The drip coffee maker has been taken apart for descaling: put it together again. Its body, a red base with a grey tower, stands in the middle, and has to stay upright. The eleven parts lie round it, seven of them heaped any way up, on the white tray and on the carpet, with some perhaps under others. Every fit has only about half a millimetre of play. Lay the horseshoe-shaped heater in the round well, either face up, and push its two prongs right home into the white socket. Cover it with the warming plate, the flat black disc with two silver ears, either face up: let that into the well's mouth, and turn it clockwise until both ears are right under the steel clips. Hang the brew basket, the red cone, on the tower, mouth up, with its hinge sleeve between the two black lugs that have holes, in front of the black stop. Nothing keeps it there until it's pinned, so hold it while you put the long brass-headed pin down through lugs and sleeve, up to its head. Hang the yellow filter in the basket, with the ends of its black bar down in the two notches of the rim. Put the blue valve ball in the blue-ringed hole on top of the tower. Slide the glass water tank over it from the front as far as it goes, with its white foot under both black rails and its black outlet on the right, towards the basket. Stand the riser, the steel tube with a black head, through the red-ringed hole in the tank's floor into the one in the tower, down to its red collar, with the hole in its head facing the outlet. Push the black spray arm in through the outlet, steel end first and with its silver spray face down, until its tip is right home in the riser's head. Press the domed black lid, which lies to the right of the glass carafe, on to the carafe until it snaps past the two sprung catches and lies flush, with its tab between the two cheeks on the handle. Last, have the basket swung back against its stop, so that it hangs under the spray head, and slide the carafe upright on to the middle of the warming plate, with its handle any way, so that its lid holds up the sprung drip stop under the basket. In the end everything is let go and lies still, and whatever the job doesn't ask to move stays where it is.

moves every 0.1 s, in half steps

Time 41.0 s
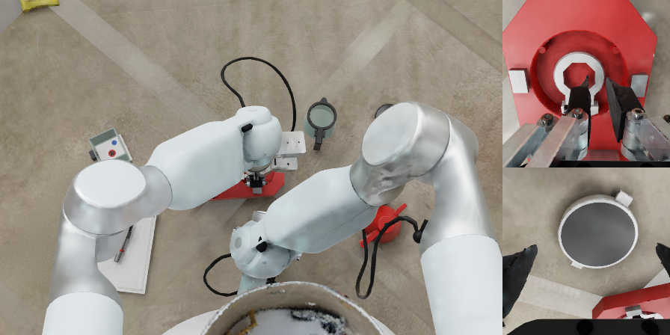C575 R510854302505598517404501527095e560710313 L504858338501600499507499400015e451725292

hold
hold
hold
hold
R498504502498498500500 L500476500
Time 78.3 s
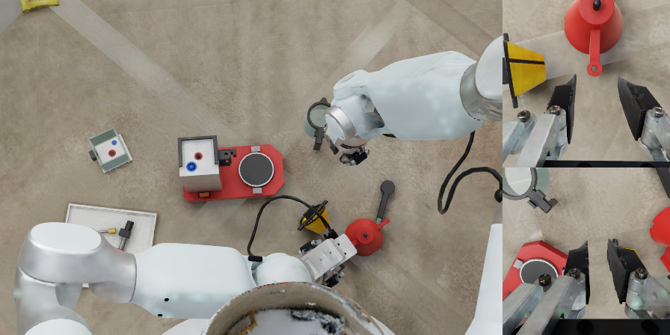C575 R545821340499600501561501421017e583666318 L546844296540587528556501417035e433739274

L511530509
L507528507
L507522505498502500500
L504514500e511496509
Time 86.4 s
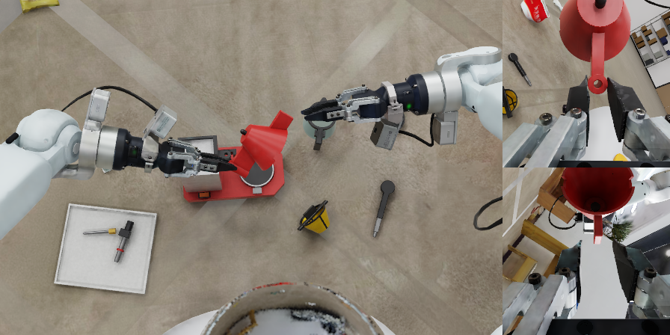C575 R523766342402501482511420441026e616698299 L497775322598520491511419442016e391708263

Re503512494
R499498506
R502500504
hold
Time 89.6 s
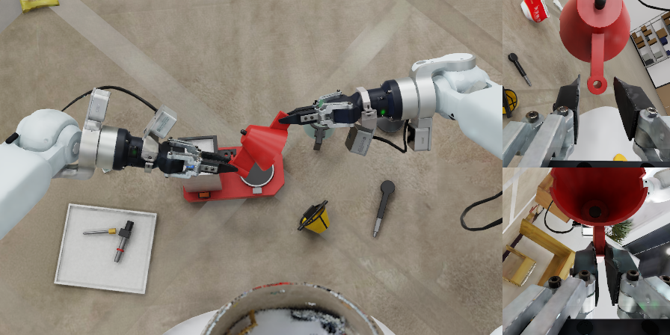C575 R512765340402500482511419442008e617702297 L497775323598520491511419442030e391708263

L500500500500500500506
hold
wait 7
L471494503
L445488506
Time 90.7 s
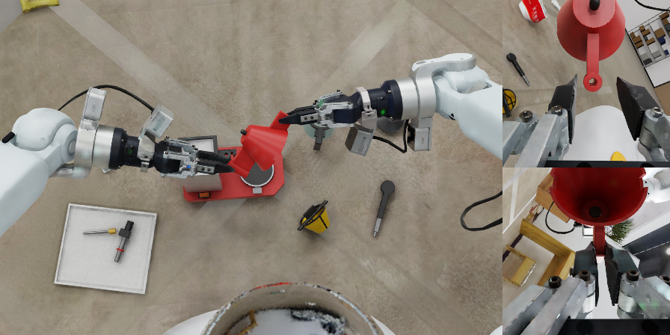C575 R512765340402500482511419442008e617702297 L493774323598519491510419442033e390707263

R500514498487502492494 L431506506503500510500
R502526496474502485494 L438522499506502517500
R503530492470502480494 L453534493511506523500
R503530494470504480494 L461548489515506530500
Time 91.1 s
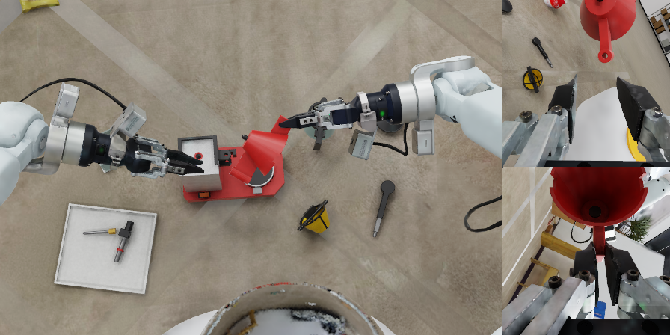C575 R513770339402508484500409457008e618701297 L481780323594534491521426436033e387702260

R503528494470506482494e511500489 L465552488517508530500
R503530492470506482494e511500491 L464556484515510530500
R500514496481504492494 L479534490508506517500
R501516494481504490494 L479530490508506517500
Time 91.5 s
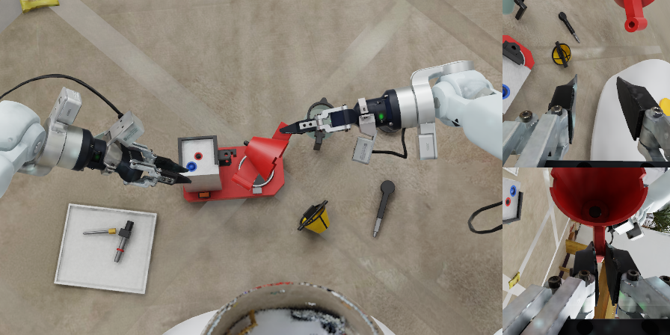C575 R513776338402515486488404475008e620700295 L475789321585551490529437428033e385698259

R502526496474506485494 L469548486513510528500
R503530492470506482494 L463552486514512532500
R501532494470508482494 L466554484512512532500e493496489
R503528494470510482494 L466554484512512532500e495498491
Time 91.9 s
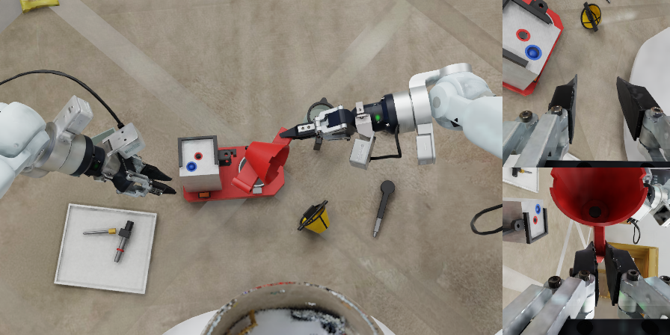C575 R514781338404524487477403495008e621699295 L467799319572569490536451420033e384696258

R503530492470510482494e497476512 L468554482513512530500
R503528492470510484494e492472517 L468552482511514529500
R501534488470510482494 L468550482508516531500
R501534488470512482494 L469548486508516531500
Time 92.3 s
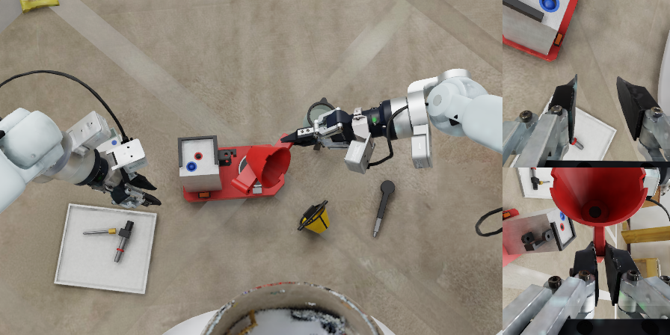C575 R515788337406533489466408520008e620695297 L459811317553584491537467413033e383695258

R501530488472512483494 L472548485509516529500
R503530490472514483494e486474518 L468552482508516531500
R503530490472514485494e481472522 L468554482506518531500
R503534488472512483494 L468554482505518531500
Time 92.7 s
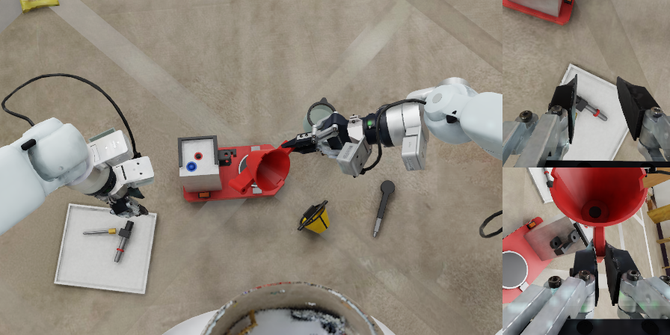C575 R516795336410543492458422546008e618690300 L450823314528596492532483407033e386695263

R503532488472514483494 L464556484505516531500
R501530490472516485494 L466554484505518531500
R501532488472516485494 L466554482502518532500e533504546
R501532490474518485494 L466558480500518532500e538506551
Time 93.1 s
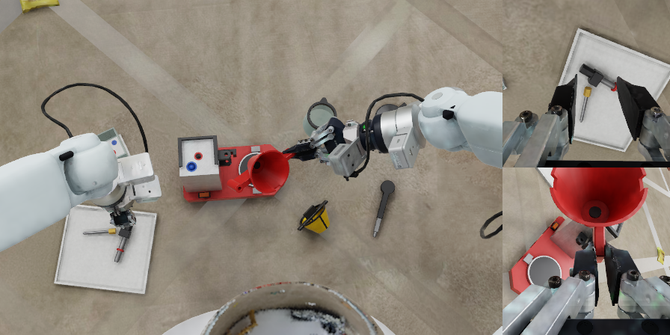C575 R516801335415552494458439567008e616688302 L442834312504600493523493403033e392697271

R501530490476518485494 L458558483502518532500
R499518490485508490494e504506496 L471536489502510520500
R499520492485510490494e507510493 L473534487498510520500
R502526498477520489494 L462542496501514528500
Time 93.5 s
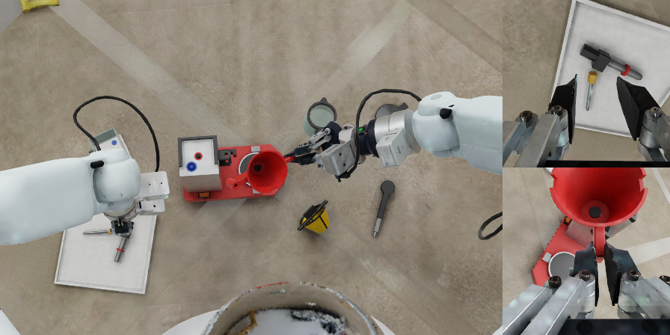C575 R517806334419558495462453580008e616688302 L437843310486599495515497401033e401697281

R503530490473522487494 L459556491501516530500e597496582
R501532490476520485494 L455558491499514526500e582520554
R497518490487510492494e505508494 L470538497498508514500
R499516494487512492494e507512493 L486514496
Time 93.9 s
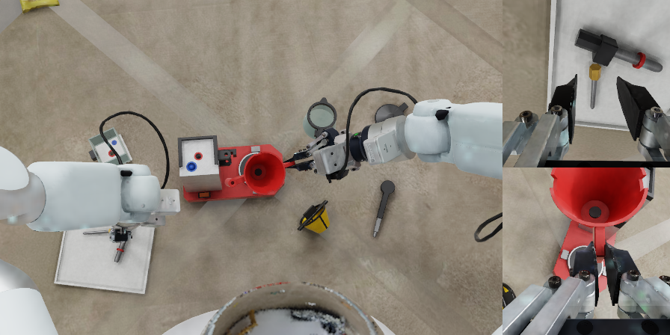C575 R517812333423564497470469590008e615689303 L431852309472596496508498400033e416698292

R502526496479522488494 L494502499
R501530492477524487494 L498502496e531484524
R499530488477524487494 L498502496e539480529
R499530488477524487494 L494498503
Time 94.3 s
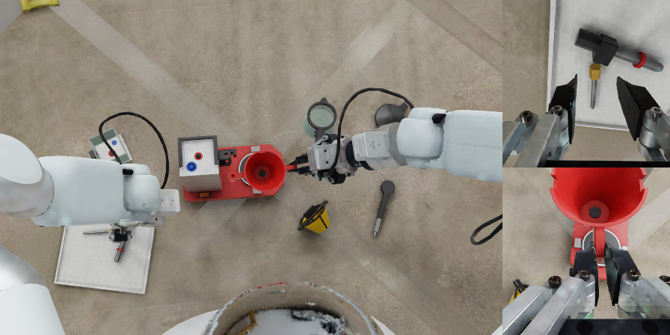C575 R518817333429570500484484597008e615690302 L431852308472596496508498400033e419696295

R497524490481520490494 L496500500
R497518492487514492494 Le534486520
R496512500491510495494 Le541482525
R493510505492508497494 L495498507
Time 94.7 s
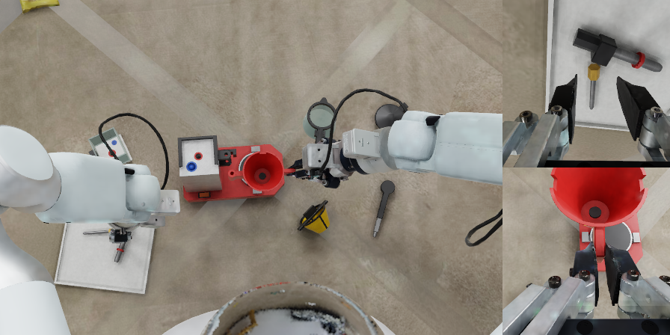C575 R518821332433575500496496600008e614692303 L431852308472596496507498400033e423695297

R495510509494508497494 L496498502
R497512510494508495494
R497512510493508495494 Le536486518
R495506506496504498494e500510498 Le534488518
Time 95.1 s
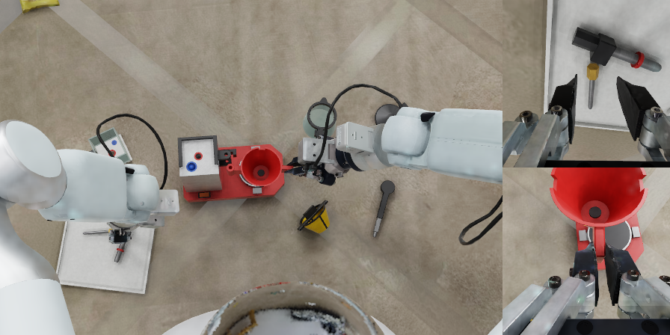C575 R517823334435576501502501600008e612693304 L430852308472596496508498400033e425693299

Re505508494 L498498504
hold
hold
hold
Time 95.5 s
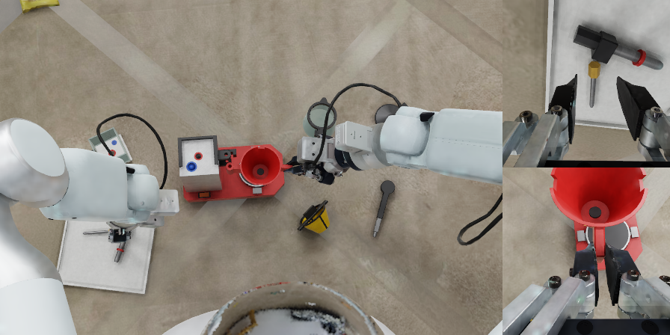C575 R517823334435576501502501600008e613694303 L430852308472596496508498400033e426693299

hold
hold
hold
hold
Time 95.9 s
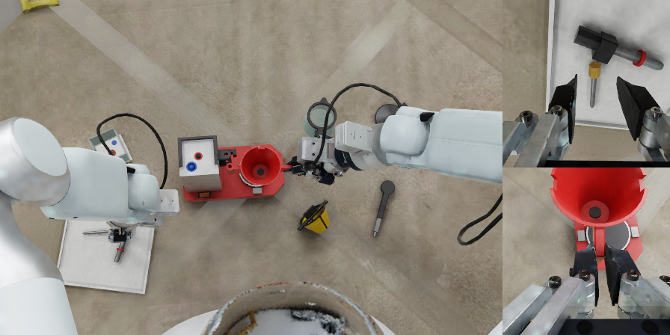C575 R517823334436577501502501600008e613694303 L430852308472596496508498400033e427693299

hold
R498498502
R495498506
R495498506
R495498506
R497498508
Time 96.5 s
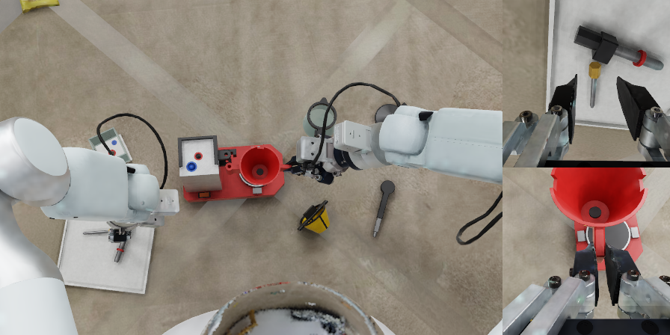C575 R517823334436577501502501600008e612694304 L430852308472596496508498400033e427693299

R495498511
R494498515
R494498515
R497498512
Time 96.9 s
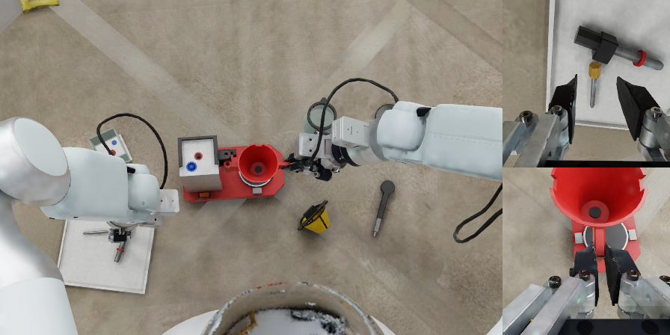C575 R516823336436577500501501600008e611694304 L430852308472596496508498400033e427693299

R499498510
R499498508
R499498508
R501500508
hold
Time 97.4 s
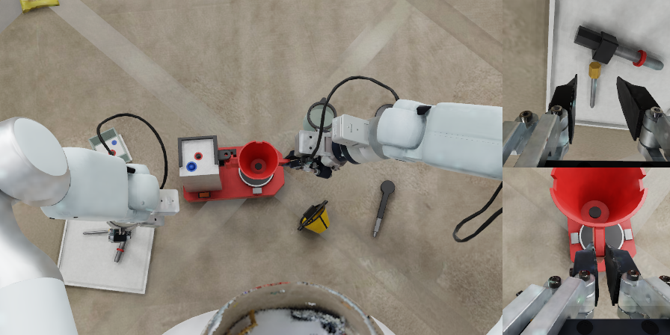C575 R516823337436577501502501600008e611694304 L430852308472596496508498400033e427693299

hold
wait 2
R498500502500500502494 L496512500
R495500506 L494520499
R497500506 L493522495498500502500
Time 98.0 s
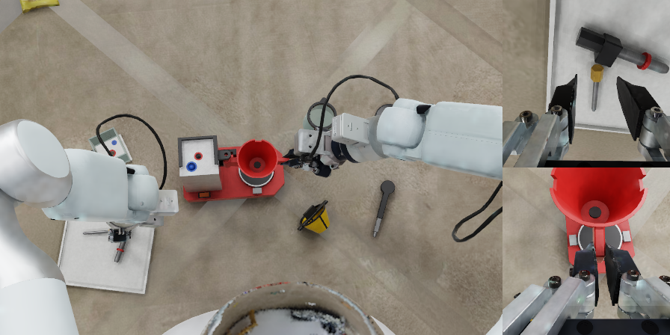C575 R516823338435576501502501600008e611694304 L430854308472596496508498400033e428695299

R500500504 L496514498e518510504
R500502504 L498512500e516506504
R499500506 L494512499
R497500506 L492514497
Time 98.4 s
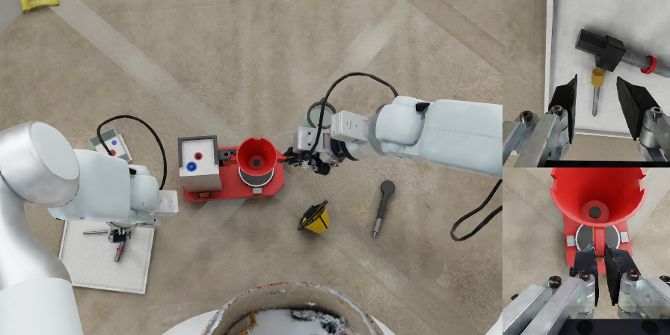C575 R515823339435576501502501600008e610695305 L429856309471596495508497400033e430696300

R499500506 L494514495
L496512496
L496510496
L498506498
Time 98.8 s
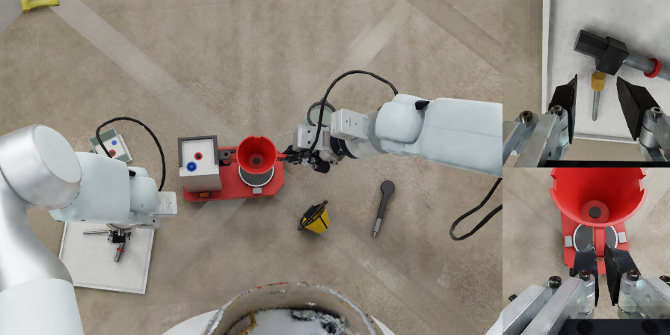C575 R515823340435576501502500600008e610695305 L428858309471596495508497400033e430698299

L498502498
L500502496
L500502496
L498502496
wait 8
L500502498498500500467
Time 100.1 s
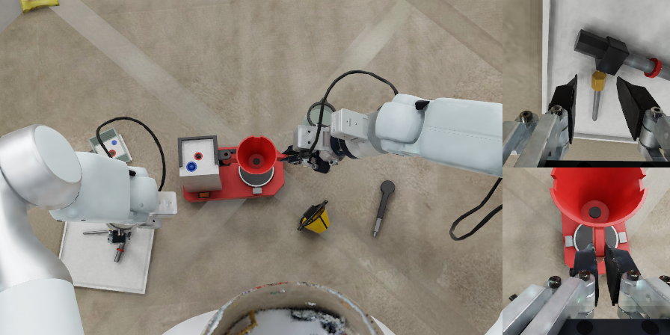C575 R515823340435576501502501600008e610695305 L428858309471596495508497400033e430698299

L500502498498500500467
L500502496500500500477
L500500500500500500489
L500500500500500500489
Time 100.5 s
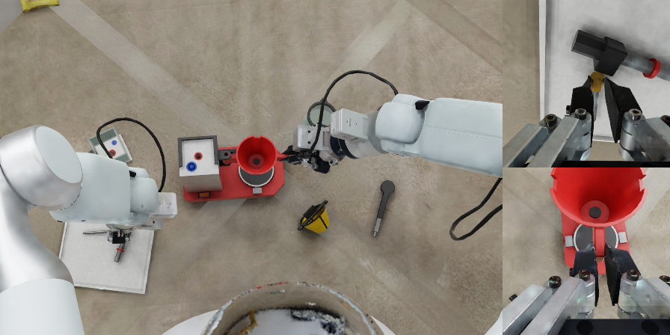C575 R515823340435576501502501600008e610695305 L428859308471596495507497400012e430697299

L500500500500500500489
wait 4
L506468503503500494490
L509436505503498490490
L522424517510494481490
L540430521516494470490
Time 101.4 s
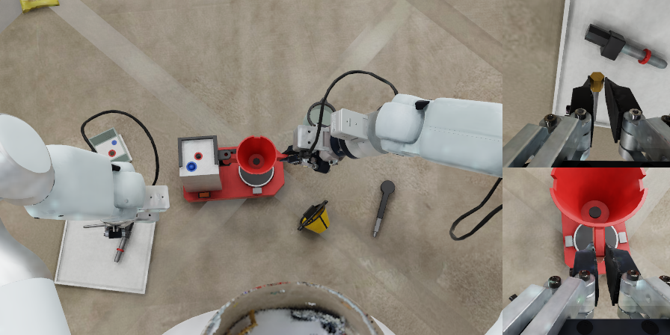C575 R515823340435576501502501600008e610695305 L431847311482598500510502401012e422686298

L545428515514494465490
L546424517514492465490
L548424522514492463490
L544430519514492463490
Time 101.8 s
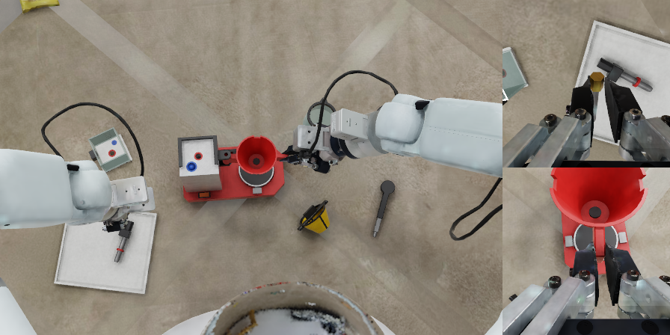C575 R515823340435576501502501600008e610695305 L440834314505599509516508402012e408674291

L542428521514492465490
L544424521512494465490
L545426525512494465490
L543432525512492465490e443492435
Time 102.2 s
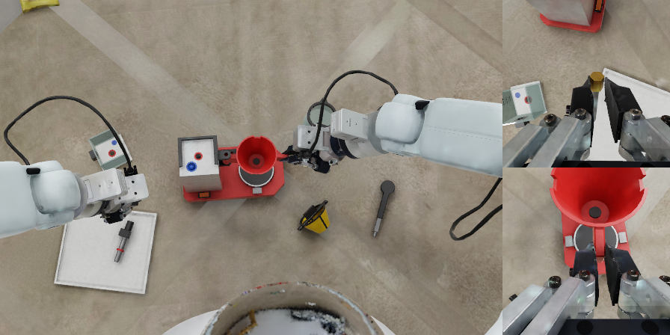C575 R515823340435576501502501600008e610695305 L450818319532592520525513404012e395667279

L546438523510494463490e447504437
L547440528510494463490
L550442534510494463490
L556444535510494463490
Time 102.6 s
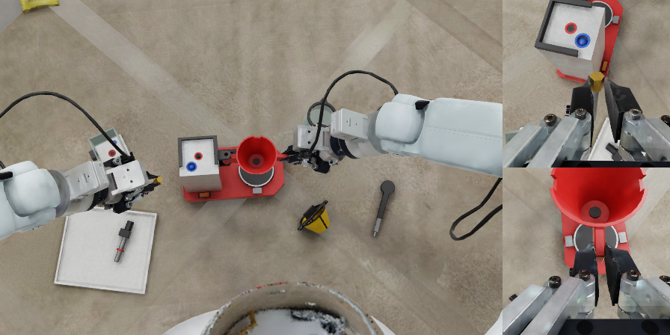C575 R515823340435576501502501600008e610695305 L460807324553580528531512406012e388668269

L556458535508494467490
L557468533506494466490
L536482522505498478490e495532493
L537492524504498480490e500540502
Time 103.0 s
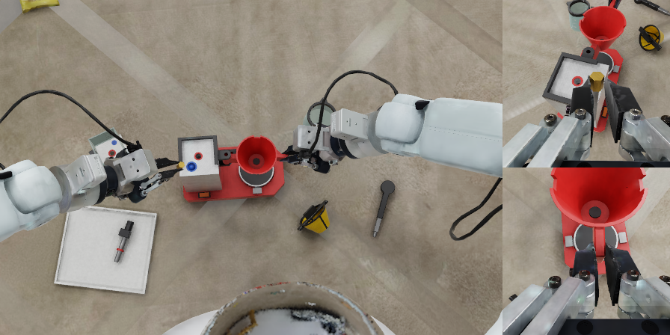C575 R515823340435576501502501600008e610695305 L472799330570563534537508408012e387675268

L554490534505496472490
L545496525505498476490
L539500525504498480490
L539500527505498478490
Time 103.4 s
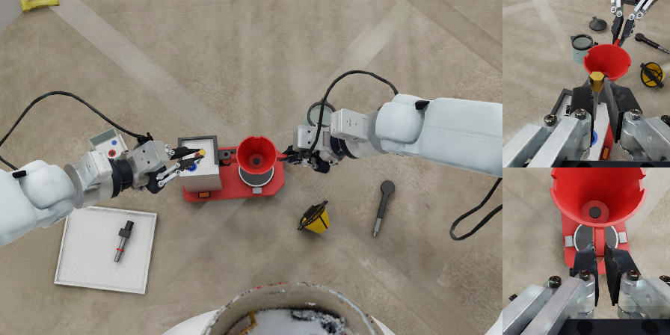C575 R515823340435576501502501600008e610695305 L481798335578551537540505409012e389683271

L540500523504500480490e508558499
L522502519502500486490e500552486
L514506516501498490490
L510510515503498492490
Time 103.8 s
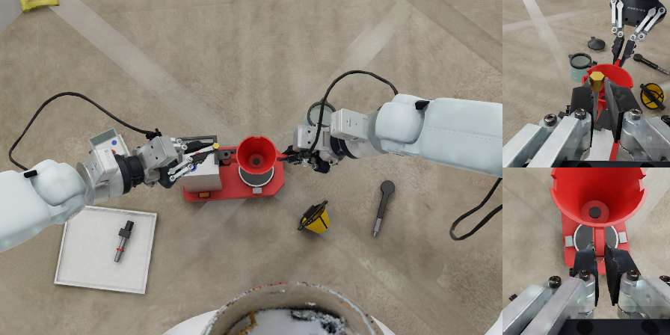C575 R515823340435576501502501600008e610695305 L487799339583540538541501409012e391694271

L513512510503500492490
L509512509e502538486
L507510509500500496490e498538482
L507506511501498494490
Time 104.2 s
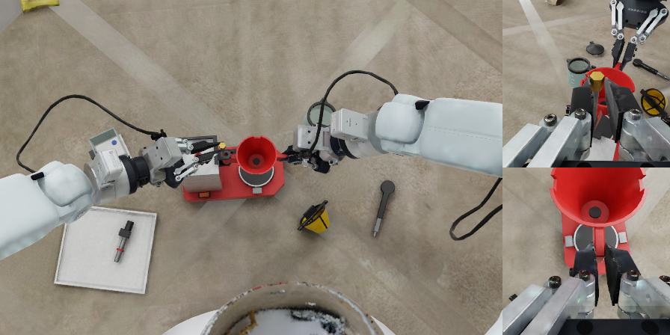C575 R515823340435576501502501600008e610695305 L490801340585536538541500409012e392700270

L507508511501498494490
L509506505
L502504504e499520488
L500498504e496516485
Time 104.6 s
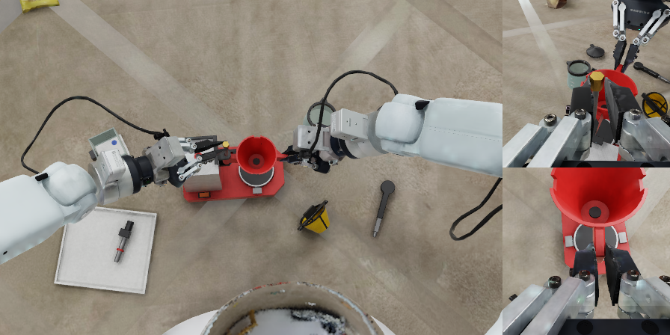C575 R515823340435576501502501600008e610695305 L491803340586534538541499409012e393704269

L498498504
hold
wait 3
L500502502
L500506500
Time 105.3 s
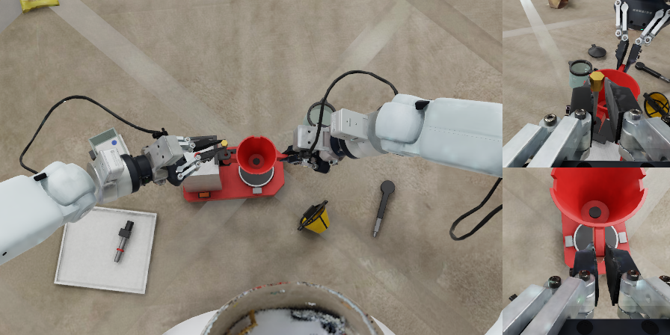C575 R515823340435576501502501600008e610695305 L491803341586534539541500409012e393704268

L502506498
L502502498e497508492
L500506498e497514488
L498512498
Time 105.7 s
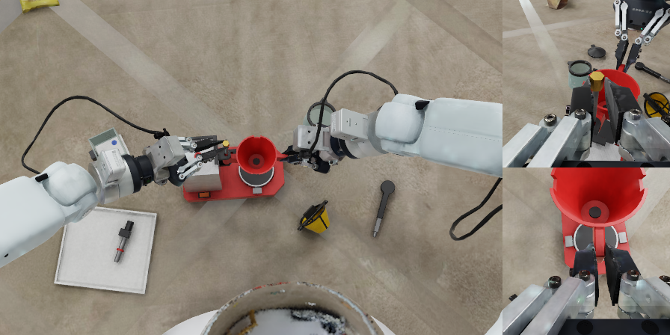C575 R515823340435576501502501600008e610695305 L491803341586534538541500409012e393706267

L498514498
L500506500
Le497508490
Le497508490
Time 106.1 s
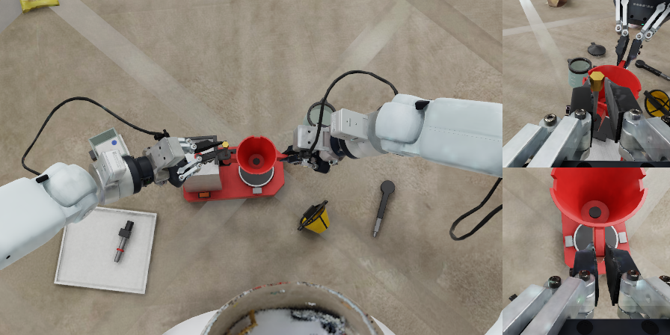C575 R515823340435576501502501600008e610695305 L491805341586534538541500409012e393708267

hold
hold
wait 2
L500506500502500502490
L500512500
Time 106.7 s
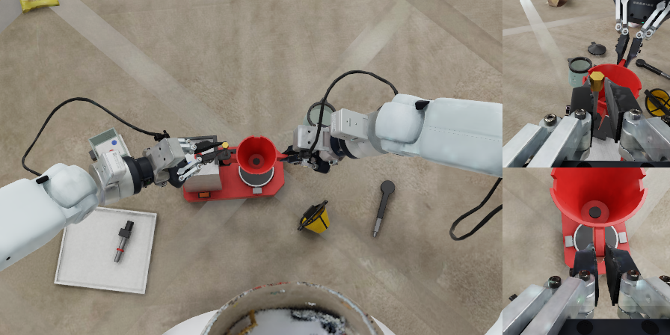C575 R515823340435576501502501600008e610695305 L491805341585535539541501409012e393708266

L500516500
L498516500e502520486
L498510500e500516486
hold
